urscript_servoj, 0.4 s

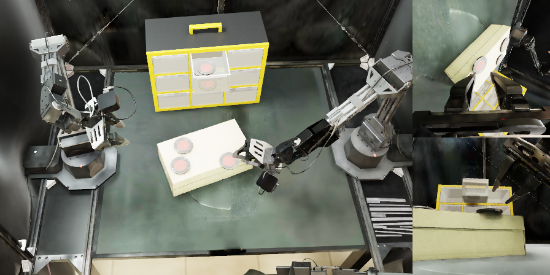R joints 26 1 33 -63 37 -12, -69 -34 137, 27 69 -67, 1 69 72, 42. L joints -77 -51 43 47 97 -83, -58 303 268, 15 -69 -71, 97 23 -1, 61. Camera -747 101 1264, 56 -3 -83, -4 -100 0
servoj([0.4461, 0.0147, 0.5673, -1.1065, 0.6527, -0.2035]) # right
rq_move(79) # right
servoj([-1.3389, -0.8937, 0.7418, 0.8162, 1.6891, -1.4559]) # left
rq_move(0) # left

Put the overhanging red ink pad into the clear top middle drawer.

servoj([0.6338, 0.1657, 0.6970, -1.6526, 0.9381, 0.5935]) # right
rq_move(80) # right
